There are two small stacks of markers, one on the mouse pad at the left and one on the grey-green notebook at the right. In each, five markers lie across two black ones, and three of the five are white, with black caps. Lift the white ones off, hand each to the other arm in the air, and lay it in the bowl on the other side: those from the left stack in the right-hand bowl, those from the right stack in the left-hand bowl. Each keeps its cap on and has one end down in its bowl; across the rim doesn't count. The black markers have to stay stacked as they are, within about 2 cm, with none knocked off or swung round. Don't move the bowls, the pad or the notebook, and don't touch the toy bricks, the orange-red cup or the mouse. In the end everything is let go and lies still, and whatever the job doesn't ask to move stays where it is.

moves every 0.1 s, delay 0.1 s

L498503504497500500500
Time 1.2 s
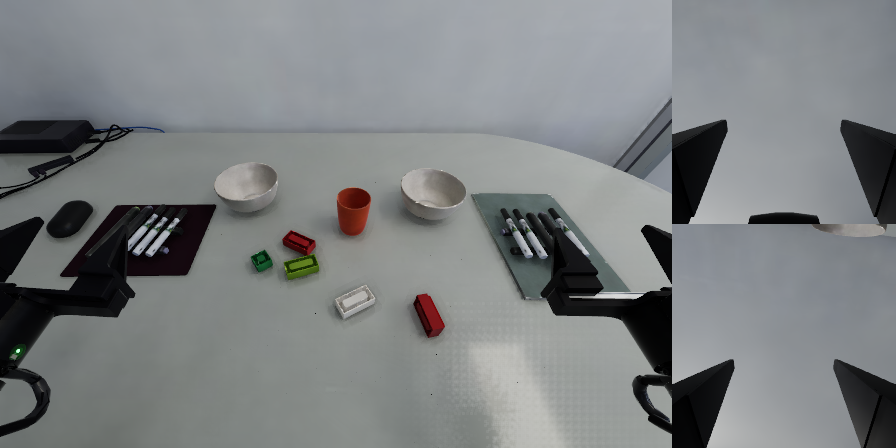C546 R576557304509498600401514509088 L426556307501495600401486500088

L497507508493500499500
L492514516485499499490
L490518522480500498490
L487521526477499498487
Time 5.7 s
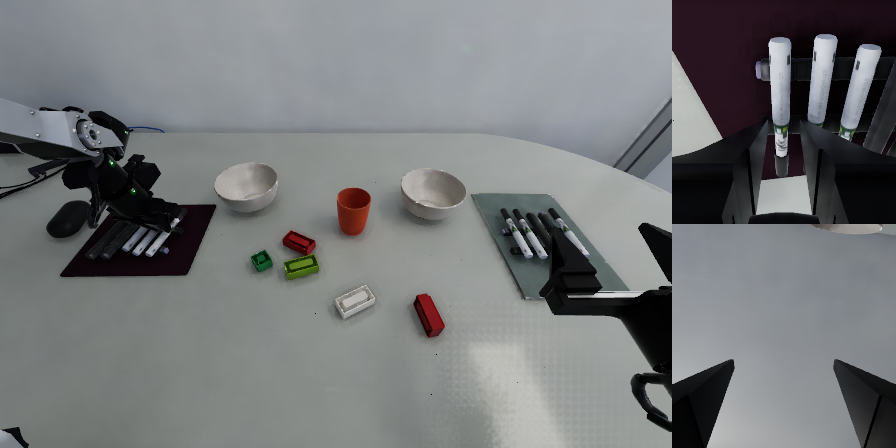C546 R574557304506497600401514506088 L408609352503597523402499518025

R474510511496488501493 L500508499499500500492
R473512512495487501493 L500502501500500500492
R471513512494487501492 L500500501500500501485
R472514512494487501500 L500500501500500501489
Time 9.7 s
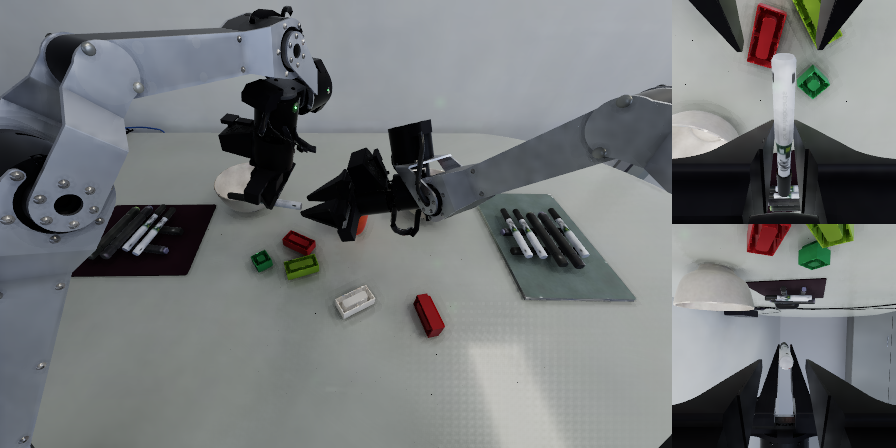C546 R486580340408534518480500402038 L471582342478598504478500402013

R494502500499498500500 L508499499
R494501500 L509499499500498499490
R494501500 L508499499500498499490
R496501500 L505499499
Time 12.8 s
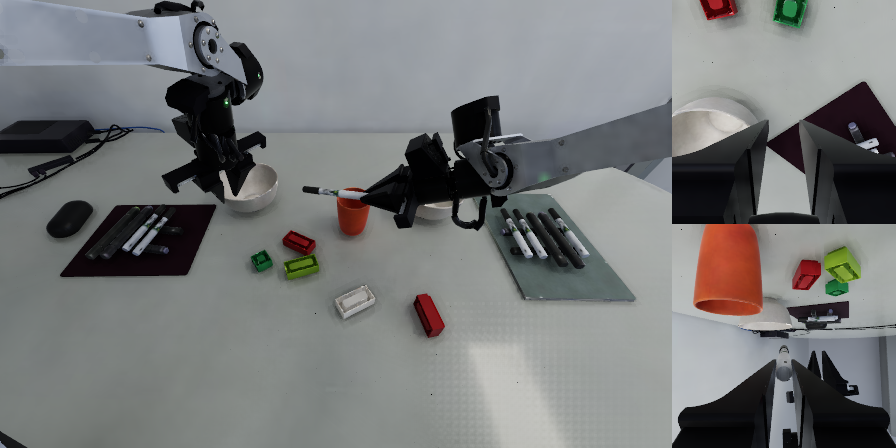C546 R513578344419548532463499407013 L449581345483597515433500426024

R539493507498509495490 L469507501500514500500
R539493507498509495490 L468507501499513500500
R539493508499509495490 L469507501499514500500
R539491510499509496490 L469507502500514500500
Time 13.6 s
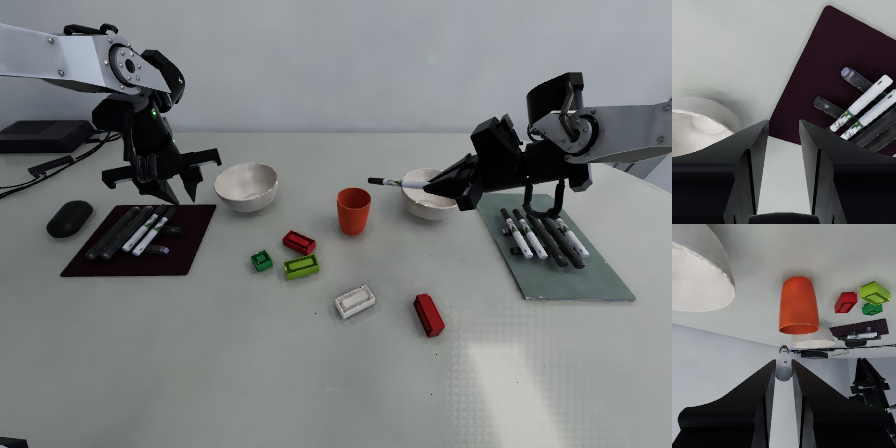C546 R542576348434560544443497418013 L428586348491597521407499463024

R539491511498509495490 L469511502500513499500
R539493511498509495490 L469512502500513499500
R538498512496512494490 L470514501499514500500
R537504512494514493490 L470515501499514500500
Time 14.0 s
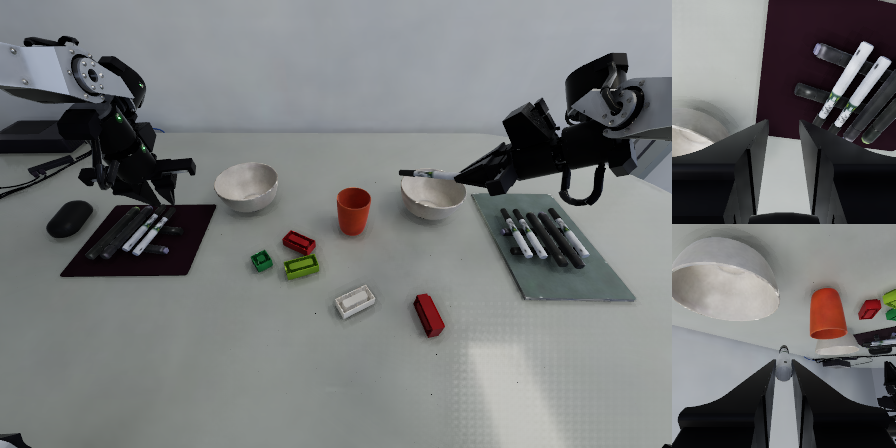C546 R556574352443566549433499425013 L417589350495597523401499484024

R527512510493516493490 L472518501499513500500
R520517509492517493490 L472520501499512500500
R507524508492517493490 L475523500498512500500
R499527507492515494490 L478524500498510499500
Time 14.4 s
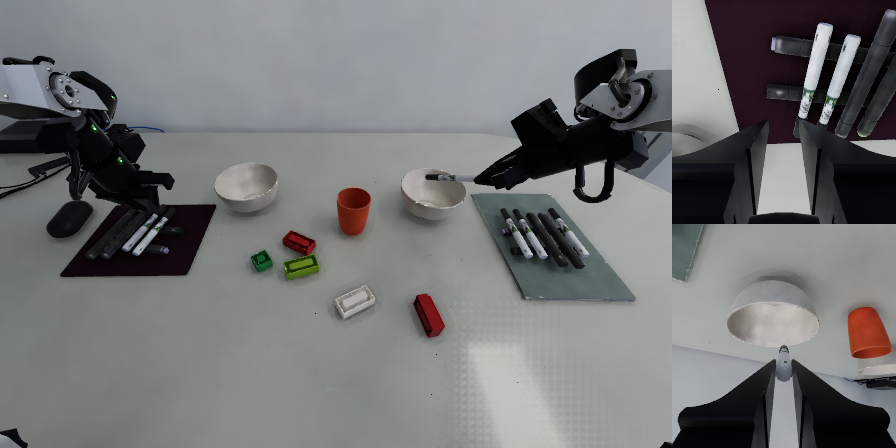C546 R567578355462576552418498443013 L407594352499597523400498505024

R495519504495508496490 L486517499499505499500
R495518502495507497490 L492514499499503500500
R495516503496508497490 L496513499
R494515502496506498490 L496513500500502500500
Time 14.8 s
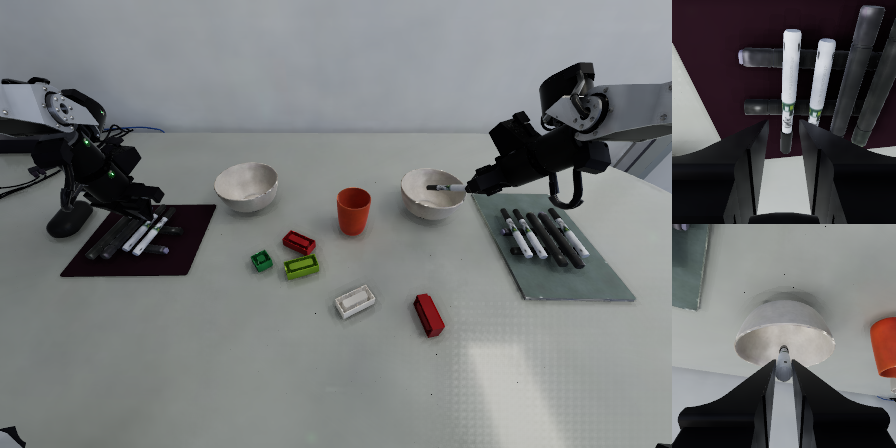C546 R565585357474582551411499455013 L402600352501597523401498514024

R495513501496505498490 L497513498499502499500
R498511502497505498490 L497511498
R498508502498503499490 L497508498499501500500
R498506502499503499490 L498507498
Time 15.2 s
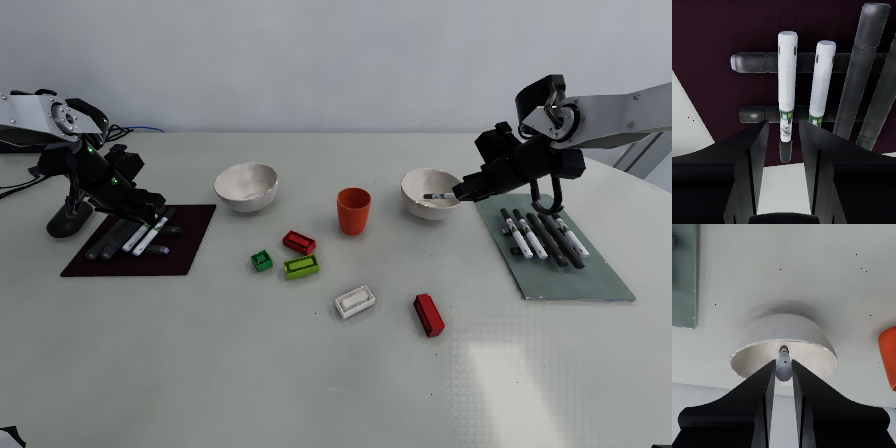C546 R563591357478585548408498461013 L402603352502597523401498516024

R498505503499503499490 L498507498
R497505503499503499490 L498508498
R498505503499503499490 L499508498
R499503503 L499506498
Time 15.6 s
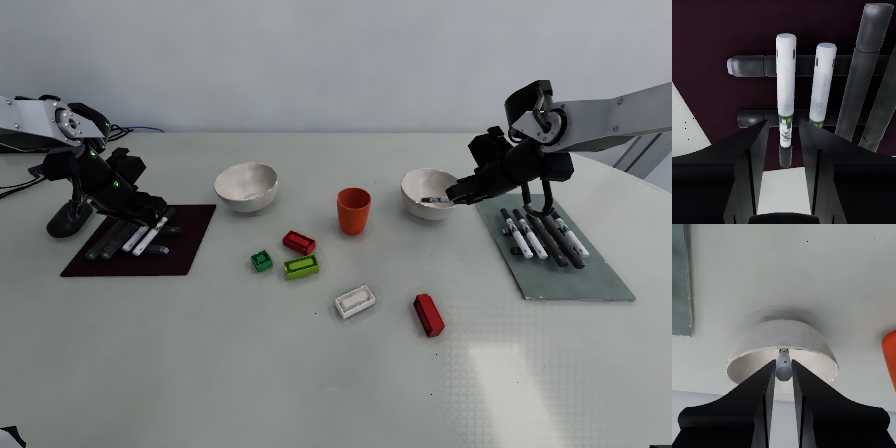C546 R562593357480586547407498464013 L402605352502597523401498517024

R500501503 L499503498
R501499503 L499502499
R502498502 L499502499
R502498502 L499502499
R501498502 L499501499
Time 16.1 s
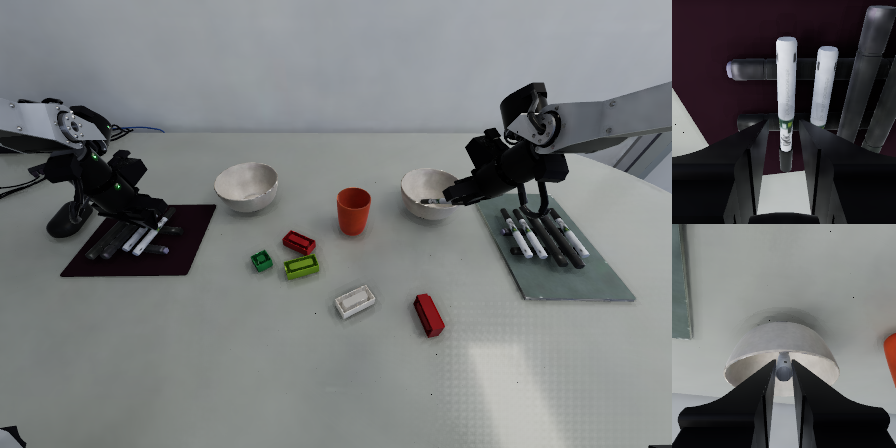C546 R562594357481587546406498465013 L402606352502597522401498517024

hold
hold
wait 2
R500500500500500500514 L499509500
R500500500500500500514 L498517500
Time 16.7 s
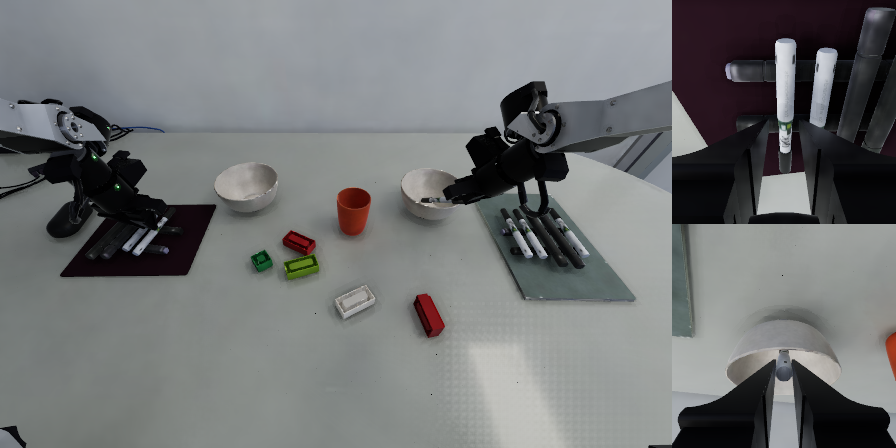C546 R562593358481586547406499465014 L401606352502597522401498517024

R500500500500500500511 L499518499
L500515498
R501496498 L500507500500500500493
R501492497 L500502500500500500493
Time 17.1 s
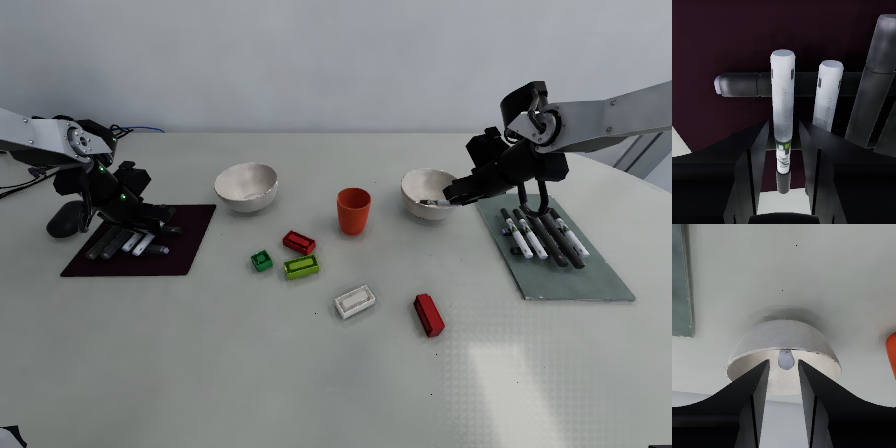C546 R562593358481586547406499465025 L401612352502598522401498517023

R498481493501499500500 L500500500500500500485
R495471490502497500500 L500500501500500500488
R487472490505494502500 L500500500500500500493
R478478490506490503500 L500500500500500500494
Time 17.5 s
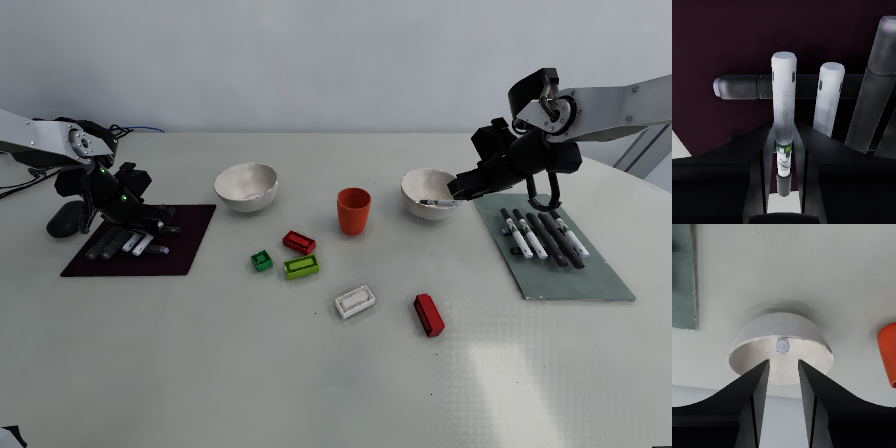C546 R562587356481586548407499464025 L401612352502598522401498517013

R472489489506488503500 L500492500500500500494
R471495489506488503500 L500483500
R473499490505489504500 L501471500
R476500490504490503500 L502460504502498500490
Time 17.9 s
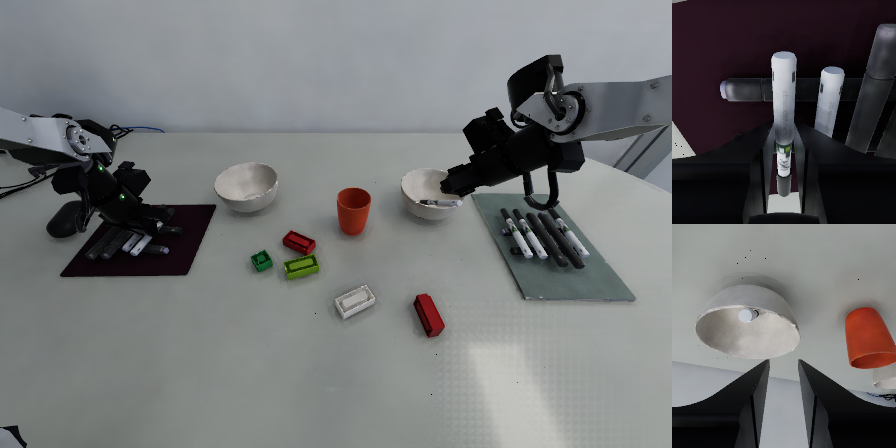C546 R552582354470580552413500451025 L401610350503598520401499517013

R480501492503492502500 L503460505503497500490
R479500492503492503500 L509461504503494501490
R478500493504491504500 L515463501501491501490
R480501493503492503500 L518466501501492500490
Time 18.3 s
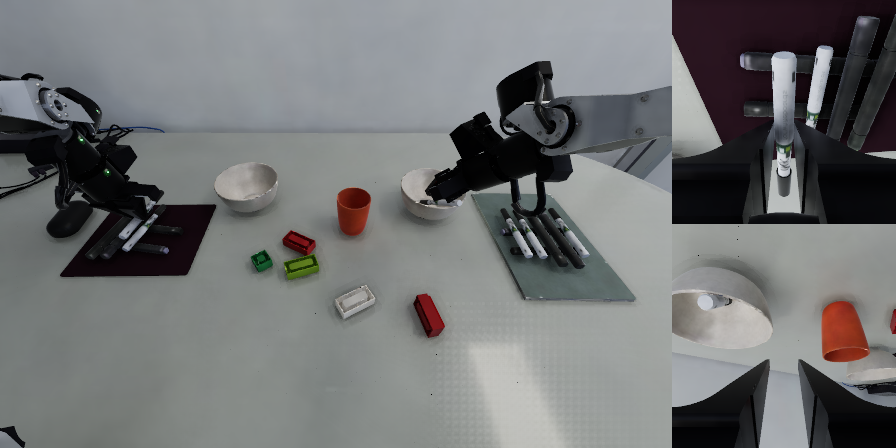C546 R544581352462576553418499442025 L403597350501598521400500509013

R478502492503491503505 L523469502502488500490
R473501491505489504505 L528472500502484501490
R481501492503492503500 L522481500501491501490
R481501491502492503500 L524485500501491501490
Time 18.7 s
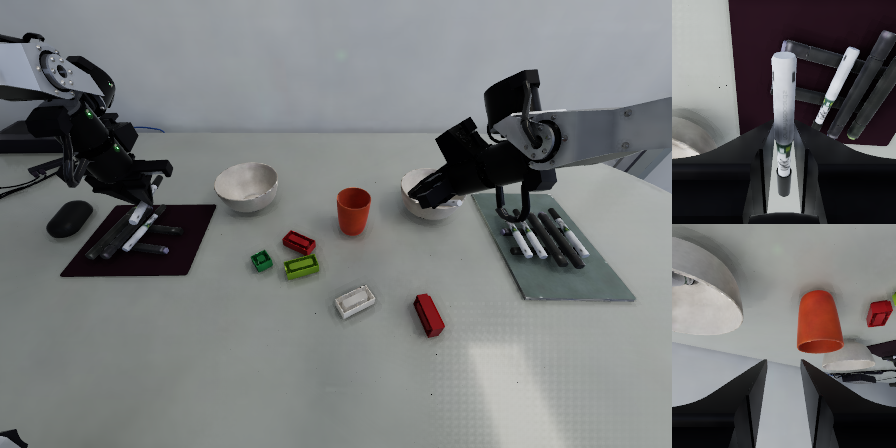C546 R535581350453571553425500433029 L411587350498598521400500491013

R476500492504490505500 L527487499501484501490
R470500491505488506500 L535489497501482500490
R470503489504487505500 L538490498501483500490
R471504489503488505500 L536493497501482501490
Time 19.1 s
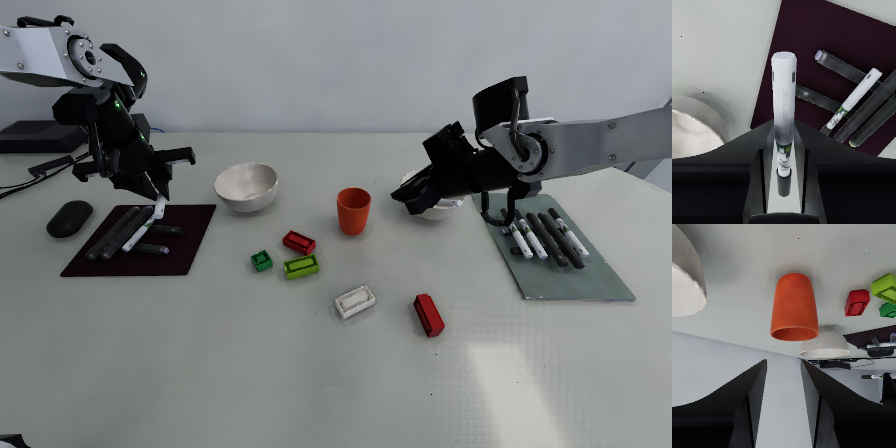C546 R526579348442564551434500425030 L421584348493598520406500467013

R471505490502488506500 L536496498501482501490
R471505490502488506500 L536497497500483500490
R471505490503488505500 L536498497500483500490
R471505489503488506505 L535498498500482500490
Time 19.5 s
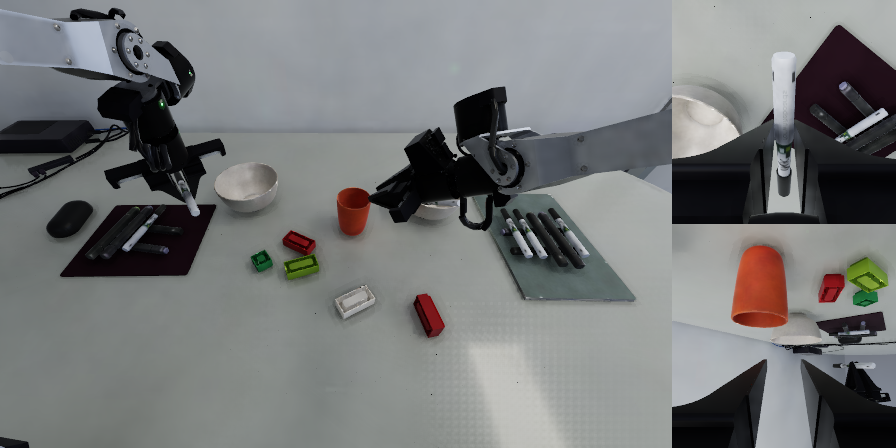C546 R515579346430556544446500416030 L434582347487598517419500441013

R471505489502488506505 L536498498500482500490
R471505490501488506500 L536498498500482501490
R471505491502488506500 L537499497500483501490
R470503492502488506500 L537499498501483500490
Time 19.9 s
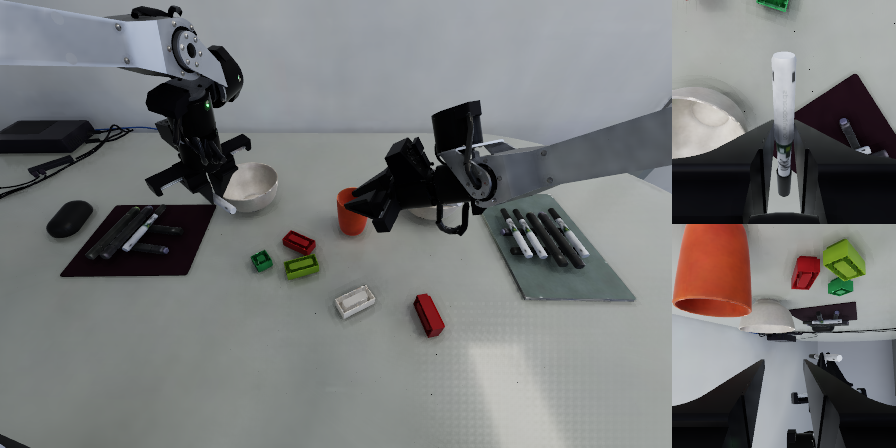C546 R504580343419548535460499408034 L446582345483598513439500421013

R470503493502488506500 L537499498501482500490
R471503494502489506500 L537498497500482501490
R474503495501491505500 L535499497500485501490
R481503496500493503500 L526499499500491500490
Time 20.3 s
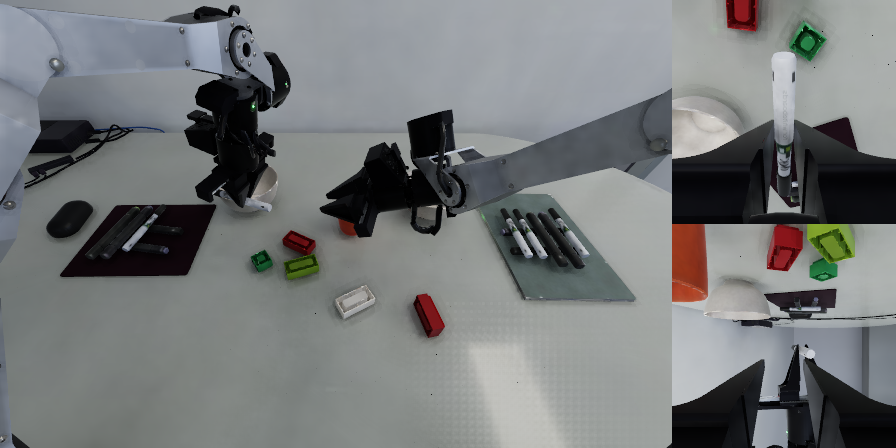C546 R493579341412540525473500404034 L459582343480598507463499407013

R485502497500495503500 L521499500501493500490
R487502498500496502500 L519498499501493500490
R488503497500496502500 L518499499500494500490
R490503497500496502500 L517499499500495500490
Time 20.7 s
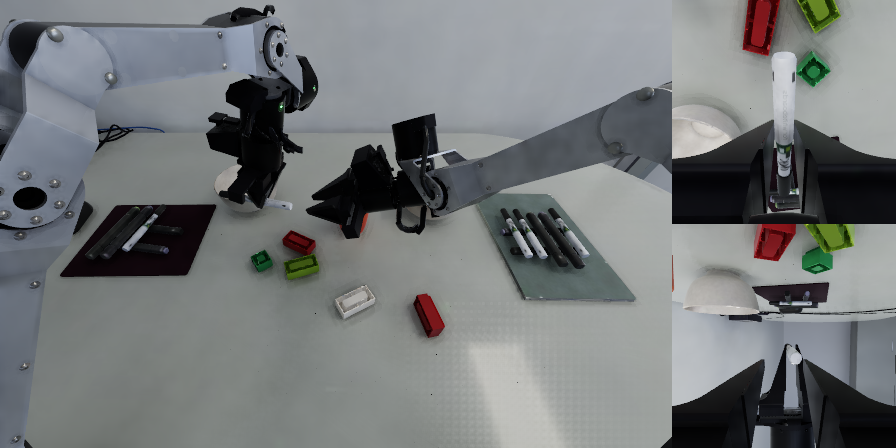C546 R488580341409537520479500402034 L467582342479598505474500403013

R492502498499497501500 L513499499500496500490
R494502498 L510499499500497499490
R494501498499498501500 L509499499
R495503498 L509499499501498500490
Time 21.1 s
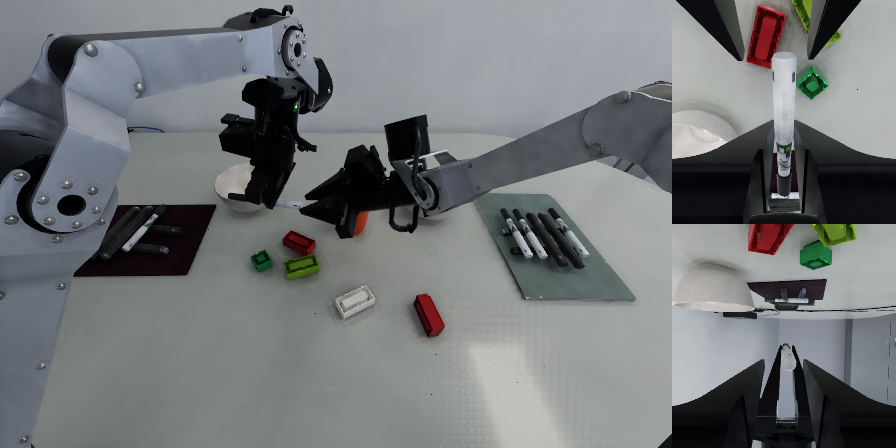C546 R485580341408535518481500402034 L471582342479598504480499402013

R495503498 L510499498501497500490
R494502498 L510499498
R496501499 L506498499
R498502499 L503499500
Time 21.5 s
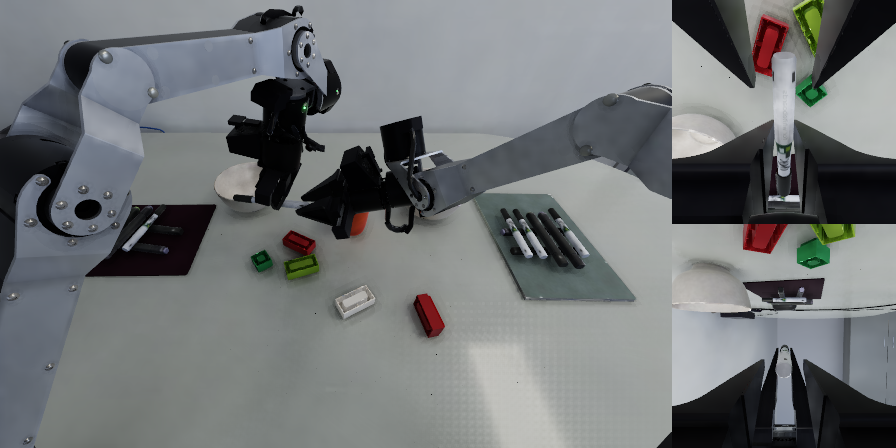C546 R483580340408535516482499402034 L473582341479598504482500402013

R499502499 L502499500
R499502499 L502499500
R500502499 L502499500
R500502498 L502498499
R500502499 L501499499
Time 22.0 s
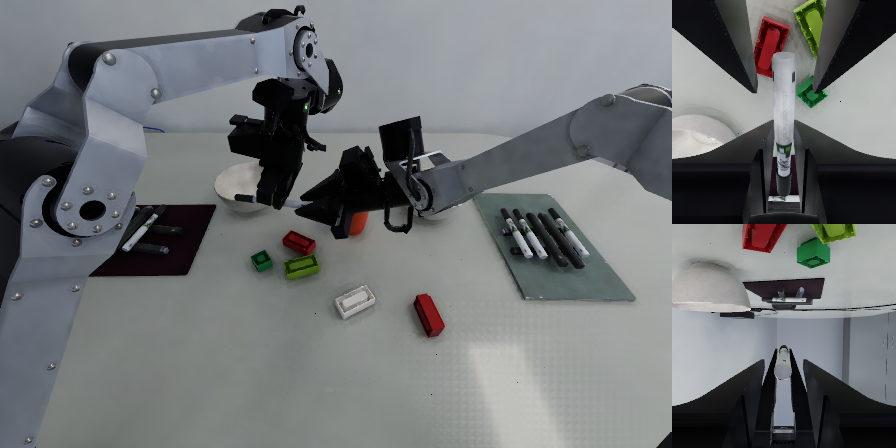C546 R483580341408535516482499402034 L474582341479598504482500402013

R500501499
hold
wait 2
R500500499500499501472
R500500500500499501472
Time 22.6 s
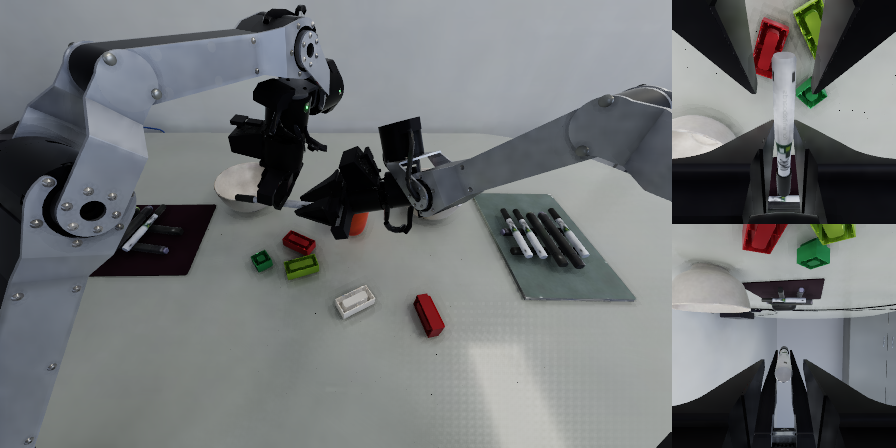C546 R483580340408535516483499402029 L474582341479598504482500402013

R500500500500500500483
R500501500500500500494
R500501500500500500494
R500500500500500500494
L501499501500500500514
L501498501500500500512
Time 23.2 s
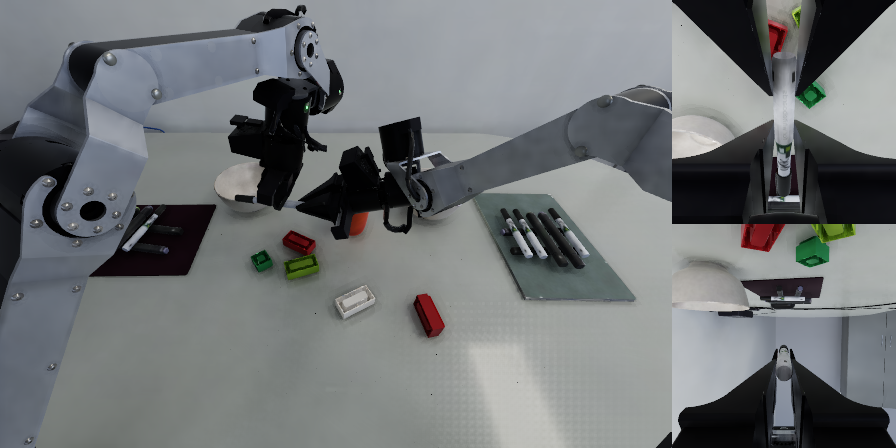C546 R483580340407534516483500401013 L474582341479598503482500402014

L500494500500500500509
L499490499
R505499501500501499490 L491489501499504500500
R511498502 L483490503499509500500
